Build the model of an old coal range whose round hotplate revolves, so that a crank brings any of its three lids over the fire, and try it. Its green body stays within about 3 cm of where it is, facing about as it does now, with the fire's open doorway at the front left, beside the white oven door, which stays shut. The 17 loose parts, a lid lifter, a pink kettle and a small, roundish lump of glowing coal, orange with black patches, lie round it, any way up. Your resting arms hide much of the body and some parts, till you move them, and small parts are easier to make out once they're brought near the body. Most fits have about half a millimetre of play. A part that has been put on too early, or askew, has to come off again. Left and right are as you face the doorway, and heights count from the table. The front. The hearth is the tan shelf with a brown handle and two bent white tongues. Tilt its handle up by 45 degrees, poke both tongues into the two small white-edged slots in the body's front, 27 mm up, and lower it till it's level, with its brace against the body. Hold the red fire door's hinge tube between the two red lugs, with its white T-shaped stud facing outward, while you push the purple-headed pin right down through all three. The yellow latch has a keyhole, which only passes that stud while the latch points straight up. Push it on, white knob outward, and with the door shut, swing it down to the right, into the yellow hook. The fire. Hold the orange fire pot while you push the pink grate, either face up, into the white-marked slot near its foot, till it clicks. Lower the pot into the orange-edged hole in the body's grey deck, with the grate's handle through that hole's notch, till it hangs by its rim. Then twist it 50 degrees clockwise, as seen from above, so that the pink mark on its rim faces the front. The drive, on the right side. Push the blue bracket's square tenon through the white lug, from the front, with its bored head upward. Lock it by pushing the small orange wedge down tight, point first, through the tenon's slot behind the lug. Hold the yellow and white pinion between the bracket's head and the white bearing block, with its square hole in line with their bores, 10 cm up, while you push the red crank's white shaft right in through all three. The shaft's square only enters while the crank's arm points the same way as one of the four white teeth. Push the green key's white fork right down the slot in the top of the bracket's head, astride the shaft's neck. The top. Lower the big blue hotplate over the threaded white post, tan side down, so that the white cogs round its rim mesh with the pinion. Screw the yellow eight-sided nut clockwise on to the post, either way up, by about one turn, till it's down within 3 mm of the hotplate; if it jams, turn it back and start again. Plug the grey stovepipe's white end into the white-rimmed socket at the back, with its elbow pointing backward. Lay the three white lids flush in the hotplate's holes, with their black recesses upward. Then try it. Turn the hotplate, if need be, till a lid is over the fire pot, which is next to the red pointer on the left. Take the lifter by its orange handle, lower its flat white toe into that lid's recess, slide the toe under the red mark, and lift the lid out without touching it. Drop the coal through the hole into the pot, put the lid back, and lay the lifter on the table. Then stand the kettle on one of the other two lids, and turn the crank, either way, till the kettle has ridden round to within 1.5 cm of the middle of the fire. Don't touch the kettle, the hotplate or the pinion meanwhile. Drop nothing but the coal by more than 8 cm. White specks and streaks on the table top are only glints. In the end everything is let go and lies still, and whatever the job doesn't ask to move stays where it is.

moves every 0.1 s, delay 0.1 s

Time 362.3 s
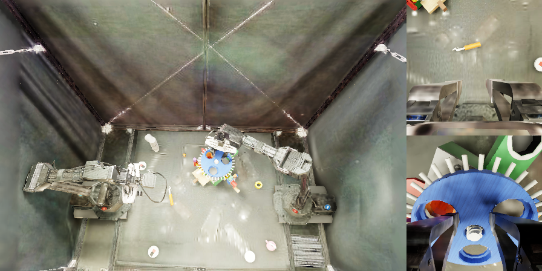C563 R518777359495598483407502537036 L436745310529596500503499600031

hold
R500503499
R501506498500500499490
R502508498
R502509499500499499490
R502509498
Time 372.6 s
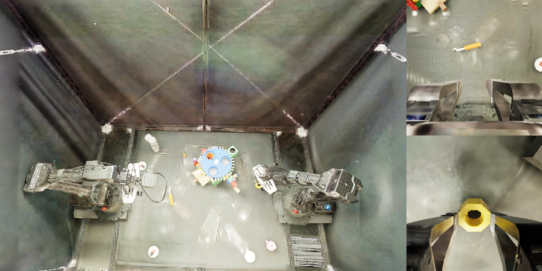C563 R575807331500600500453500588036 L436745310529596500503499600031

R493469503503485504490
R491471504504474504490
R488474505505466504490
R485477506505462503490
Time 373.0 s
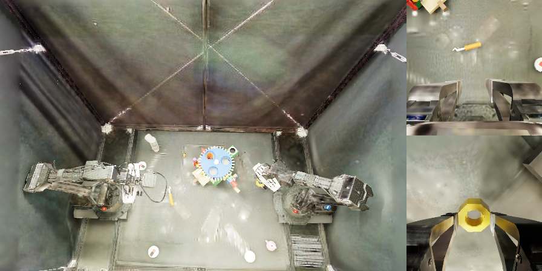C563 R574798332496600502434496575036 L436745310529596500503499600031

R483478506505461502490
R482481506504461501490
R481484506504461500490
R480485506504460499490
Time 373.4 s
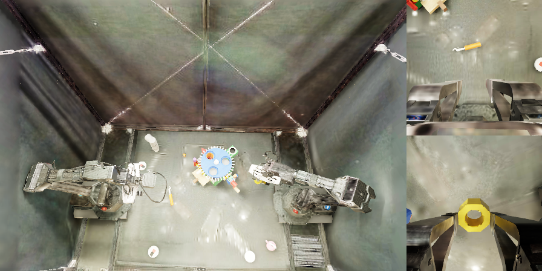C563 R570792333494600505406492534036 L436745310529596500503499600031

R479484506504460499490
R479483507504460499490
R478483507504461499490
R477483507503461499490
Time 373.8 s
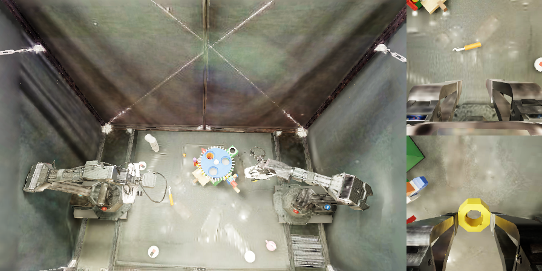C563 R564787335494600505401495484036 L436745310529596500503499600031

R477483507503460499490
R477485507503460499490
R476484508504460500490
R476484507504461500490
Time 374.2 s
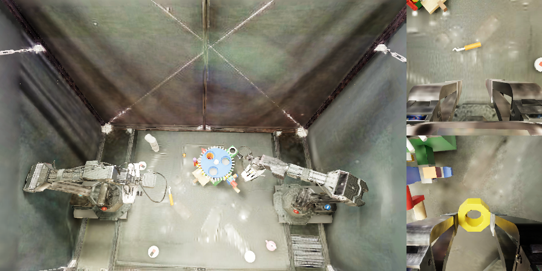C563 R558783337494600505422499437036 L436745310529596500503499600031

R475484507503461500490
R475485507503461500490
R475485507503461500490
R475485506503461500490
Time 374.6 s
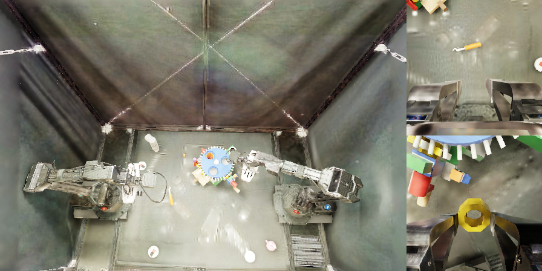C563 R552779340494600505463503407036 L436745310529596500503499600031

R474484506503460500490
R474485506503461500490
R474485506503461500490
R474485507503461500490
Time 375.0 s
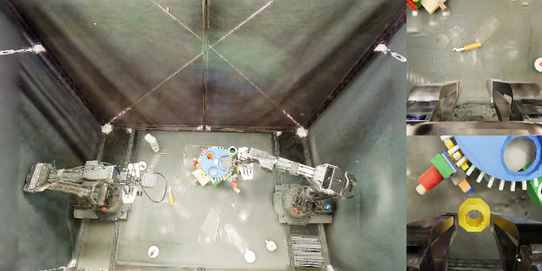C563 R546775342494600505513506401036 L436745310529596500503499600031

R474485507503460500490
R474486506503460500490
R473486505502461500490
R474487505502461500490
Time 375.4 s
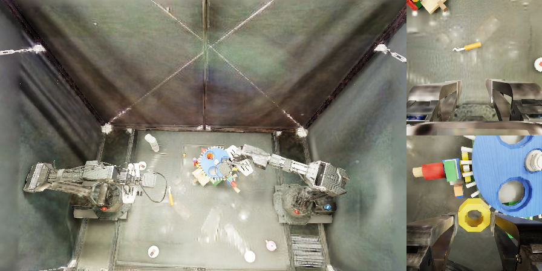C563 R539772345494600505560507420036 L436745310529596500503499600031

R474487505502461501490
R474487506502461501490
R473488505502461501490
R473488505502461500490
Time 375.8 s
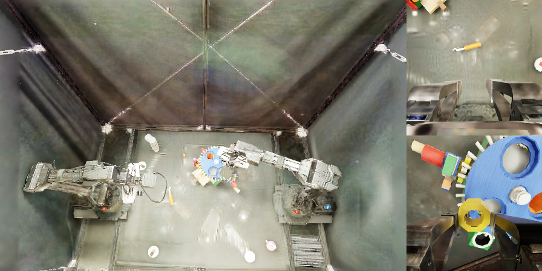C563 R532769348494600504591507460036 L436745310529596500503499600031

R473489505502461500490
R473491505502461500490
R473492504501460500490
R475496504501460499490
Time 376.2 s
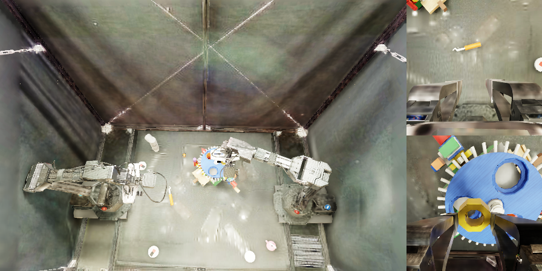C563 R524768351495600503599505510036 L436745310529596500503499600031

R476499504500461499490
R482501501499466498490
R487502500499470498490
R491499498499482499490
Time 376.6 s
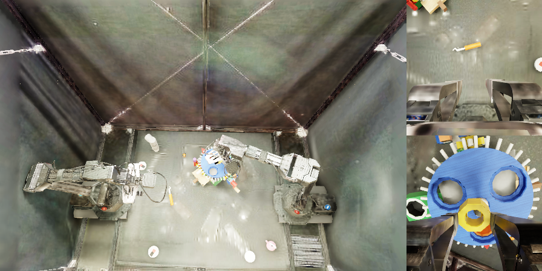C563 R519770353499600500584501554036 L436745310529596500503499600031

R493496497500492501490
R494493497500498502490
R495493498
R495492497
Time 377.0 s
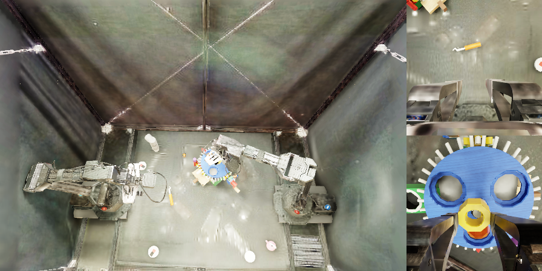C563 R518771353500600499579500562036 L436745310529596500503499600031

R495492497
R496495497
R497496499
R499497499
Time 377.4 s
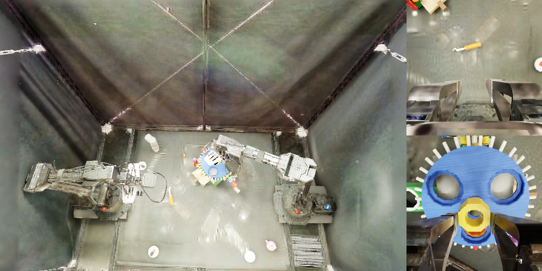C563 R517770353499600499578501562036 L436745310529596500503499600031

R500498500
hold
hold
hold
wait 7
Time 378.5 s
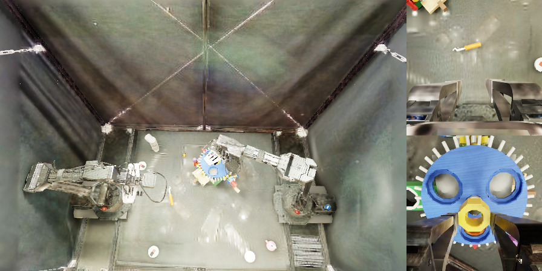C563 R517770353499600499578501562036 L436745310529596500503499600031

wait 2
R500505500499500499490
R500511500499500498490
R500512500
R500514500
R502512499499500497490
R502510499
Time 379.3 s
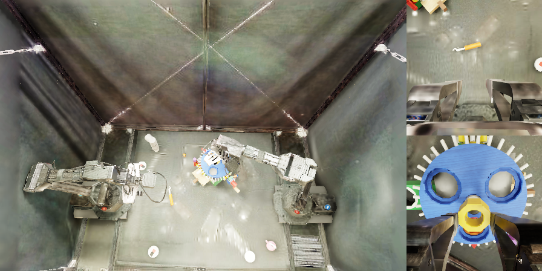C563 R516770353498600500578502563036 L436745310529596500503499600031

R502510500
R502510500
R501511500
R501512500
R501512500
R502512500
R501511501499500498490
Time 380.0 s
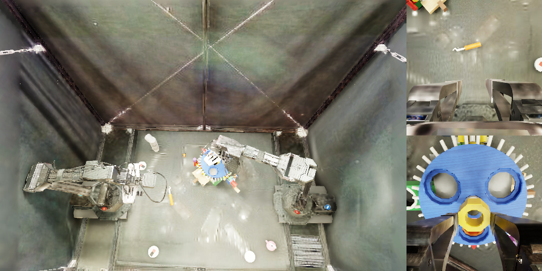C563 R516770353498600500578502563036 L436745310529596500503499600031

R500509501
R500509501
R501509501
R501509501
R501509501
R501509501
R501509501
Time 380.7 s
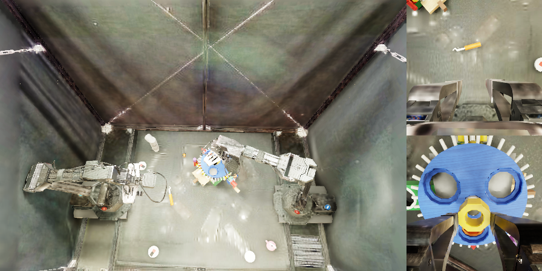C563 R516771353498600499578502563036 L436745310529596500503499600031

R501507501
R501504501
R501502501
R501502501
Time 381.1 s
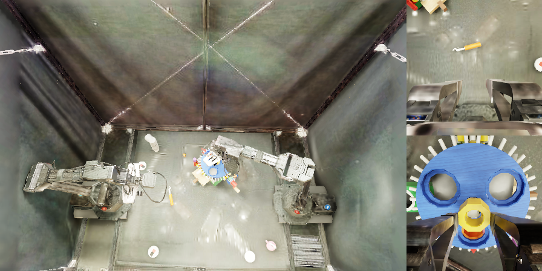C563 R516772353499600499578501563036 L436745310529596500503499600031

R501502501
hold
R500501500500516500490
R499501500499532501490
R500502499499547500490
R502503498499555500490
R502503498500559500490
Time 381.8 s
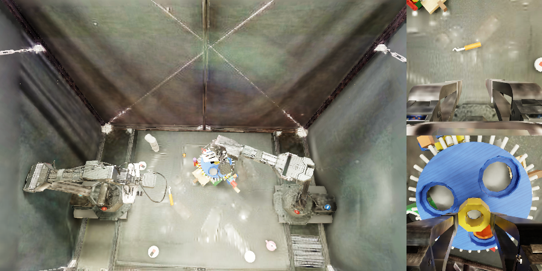C563 R516773353499600499597501524036 L436745310529596500503499600031

R501501499500560500490
R501500499500560500490
R501499499500560500490
R501499499500560500490
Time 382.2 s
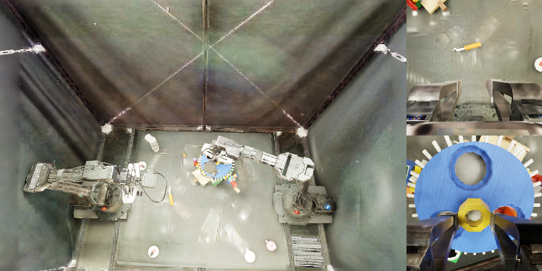C563 R517774353499600500585501448036 L436745310529596500503499600031

R501499499500560500490
R500500499500560500490
R501499499500560500490
R500498500500560501490
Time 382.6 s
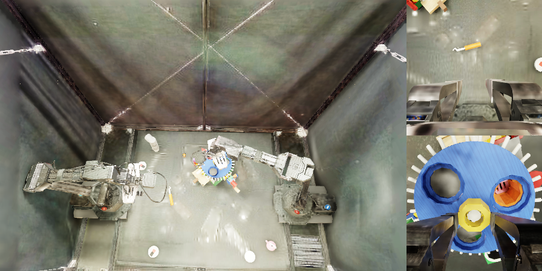C563 R516775353499600501523501403036 L436745310529596500503499600031

R501499500500560501490
R501499500501560501490
R501498499501560500490
R500497500501553500490
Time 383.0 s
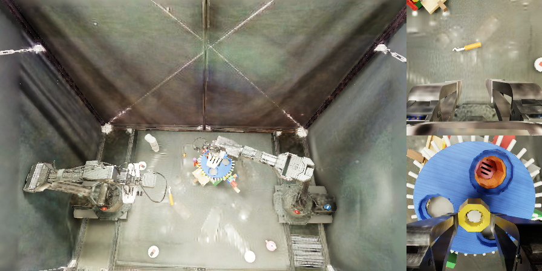C563 R516775352500600501447501415036 L436745310529596500503499600031

R499497500500546501490
R499497501501527501490
R500497501501510501490
R500497501
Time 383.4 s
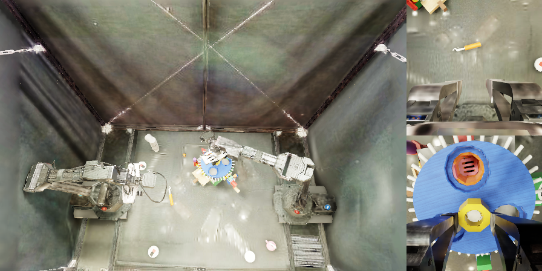C563 R516775352501600501414501450036 L436745310529596500503499600031

R500497501
R500497501
R500497501
R500497501
R500497501
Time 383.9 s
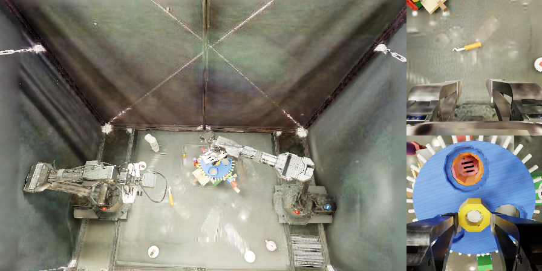C563 R516775353501600501413501451036 L436745310529596500503499600031

R500496501
R500497501
R500497501
R500497500
R500497500
R501502499500517500490
R502506499500534499490
R502506499499549499490
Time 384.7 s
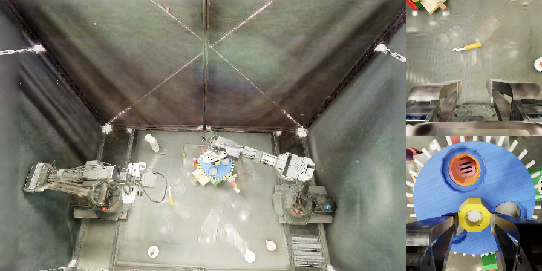C563 R516775353500600502407501464036 L436745310529596500503499600031

R501505499499556499490
R501505499499560499490
R501504499499561499490
R501505499498561499490
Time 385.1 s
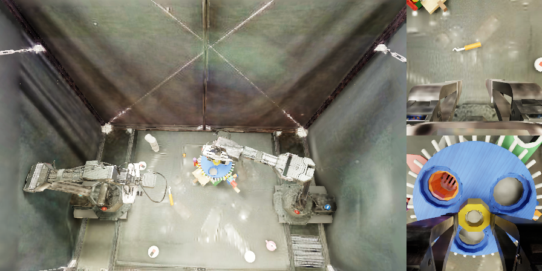C563 R516776353501600501407500536036 L436745310529596500503499600031

R501504499498561499490
R500504499498561499490
R501505499498561499490
R501504499498555499490
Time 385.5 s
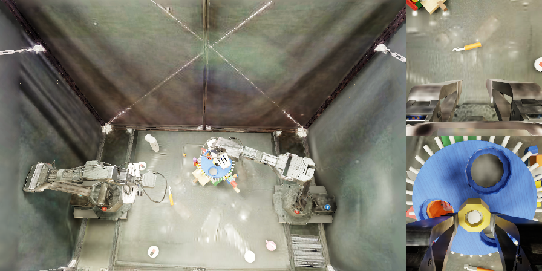C563 R516776353500600500463500593036 L436745310529596500503499600031

R500503499498548499490
R500503498498527499490
R500502498499510499490
R500502499
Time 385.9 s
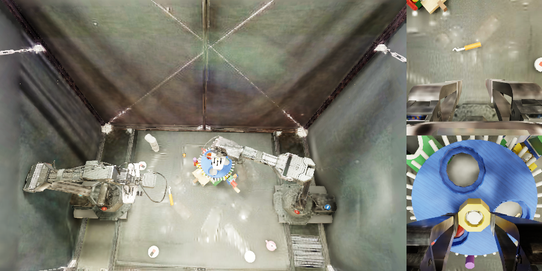C563 R516776353500600500513500599036 L436745310529596500503499600031

R500502498
R501503499
R500502499
R500502499
R500502499
R500502499
R500502499
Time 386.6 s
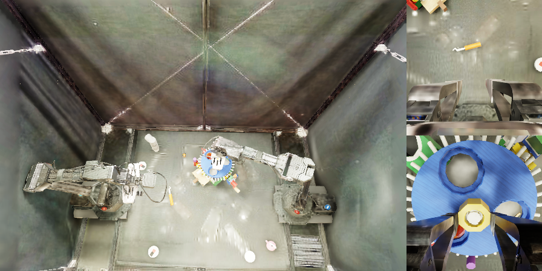C563 R516776353500600499514501599036 L436745310529596500503499600031

R500502500
R500502500
hold
hold
